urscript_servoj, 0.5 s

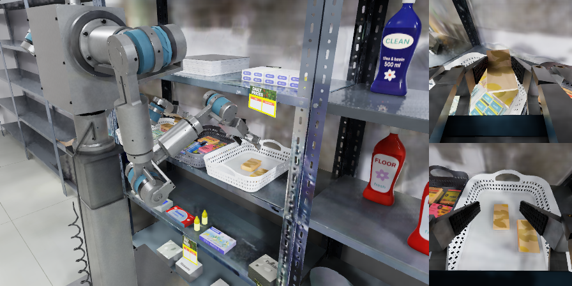R joints 99 -97 -81 -114 8 76 -20, 521 -261 107, 74 13 -66, 17 -99 0, 79. L joints 41 100 5 -73 5 118 -111, 530 206 125, 71 56 -43, 60 -80 -7, 48. Camera -352 -954 551, 65 67 -37, 72 -69 1
servoj([1.7263, -1.6896, -1.4060, -1.9836, 0.1360, 1.3219, -0.3480]) # right
rq_move(40) # right
servoj([0.7129, 1.7507, 0.0837, -1.2688, 0.0879, 2.0599, -1.9325]) # left
rq_move(124) # left

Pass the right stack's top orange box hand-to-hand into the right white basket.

servoj([1.7193, -1.6851, -1.4084, -1.9814, 0.1380, 1.3106, -0.3514]) # right
rq_move(36) # right
servoj([0.7900, 1.4702, 0.2946, -1.6899, 0.4026, 2.0040, -1.5107]) # left
rq_move(151) # left
